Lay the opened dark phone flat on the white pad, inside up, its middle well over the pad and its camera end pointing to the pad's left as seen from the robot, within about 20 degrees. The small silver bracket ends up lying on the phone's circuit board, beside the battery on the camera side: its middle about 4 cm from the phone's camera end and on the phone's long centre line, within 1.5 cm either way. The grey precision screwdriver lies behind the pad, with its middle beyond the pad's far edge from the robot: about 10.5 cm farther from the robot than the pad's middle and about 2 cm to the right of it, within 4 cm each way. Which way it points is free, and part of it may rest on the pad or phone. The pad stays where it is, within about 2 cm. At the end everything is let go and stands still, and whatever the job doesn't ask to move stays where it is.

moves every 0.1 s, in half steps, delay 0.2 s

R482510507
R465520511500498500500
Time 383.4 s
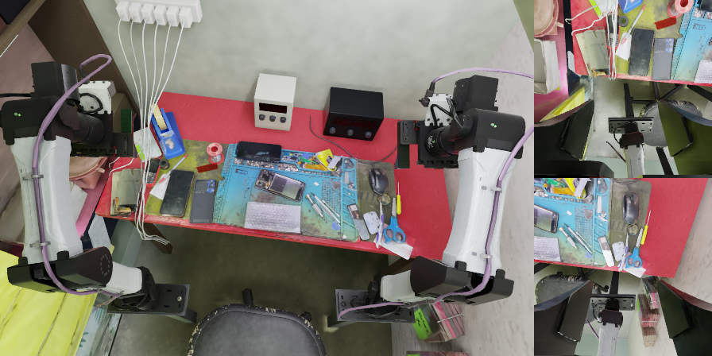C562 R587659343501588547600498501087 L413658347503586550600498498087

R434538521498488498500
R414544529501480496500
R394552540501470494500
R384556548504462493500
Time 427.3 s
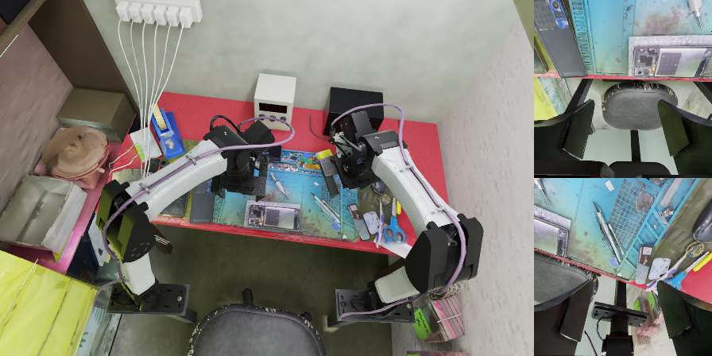C562 R556700346492597524595500532086 L483700340501598521600501490087

hold
hold
hold
hold
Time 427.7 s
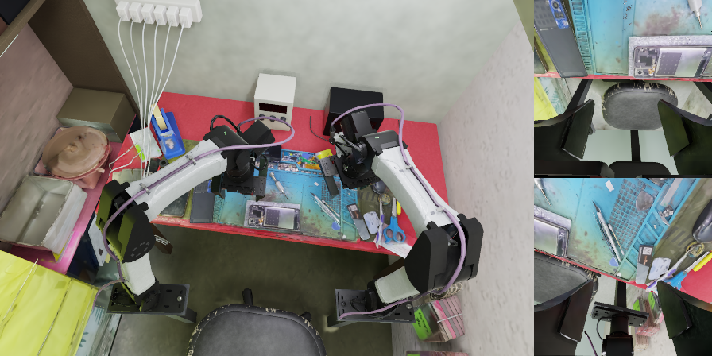C562 R556700346492597524595500532086 L483700340501598521600501490087

done
